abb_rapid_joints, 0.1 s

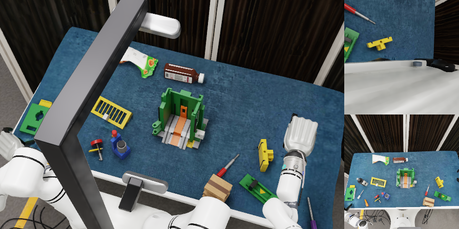R joints -8 -60 55 -117 -64 40 -35, 426 -385 281, 45 30 -84, 88 0 47, 37, tips -14 74 140, -26 128 140, -27 81 80, -45 84 77, -63 89 72. L joints 8 -110 -32 -87 43 98 24, 240 510 46, 76 3 -65, 12 97 19, 83, tips 12 55 144, 24 152 142, 30 85 81, 49 88 78, 67 93 74. Camera -295 -242 1502, 47 16 -87, 31 -95 0
T_ROB_R: MoveAbsJ [-8.3,-60.3,54.6,-116.7,-63.7,40.4,-34.8], vmax, fine, tool0;
T_ROB_R: g_MoveTo 37.5;
T_ROB_R: Set_thumb [-14.2,74.3,140.4];
T_ROB_R: Set_index [-26.2,127.6,140.2];
T_ROB_R: Set_middle [-27.2,80.6,80.3];
T_ROB_R: Set_ring [-45.2,84.1,76.9];
T_ROB_R: Set_little [-63.2,88.6,71.8];
T_ROB_L: MoveAbsJ [7.6,-110.1,-31.8,-87.1,42.9,97.7,23.6], vmax, fine, tool0;
T_ROB_L: g_MoveTo 83.2;
T_ROB_L: Set_thumb [11.6,55.0,144.1];
T_ROB_L: Set_index [24.0,151.5,141.7];
T_ROB_L: Set_middle [30.4,85.3,81.1];
T_ROB_L: Set_ring [48.8,88.4,78.5];
T_ROB_L: Set_little [66.5,93.2,74.0];

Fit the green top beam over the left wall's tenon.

T_ROB_R: MoveAbsJ [-8.4,-60.4,54.7,-116.7,-63.9,40.3,-34.8], vmax, fine, tool0;
T_ROB_R: g_MoveTo 45.0;
T_ROB_R: Set_thumb [-14.2,74.6,140.3];
T_ROB_R: Set_index [-26.2,127.2,140.1];
T_ROB_L: g_MoveTo 89.4;
T_ROB_L: Set_thumb [11.6,55.4,144.1];
T_ROB_L: Set_index [24.0,151.2,141.8];
T_ROB_L: Set_ring [48.8,88.4,78.4];
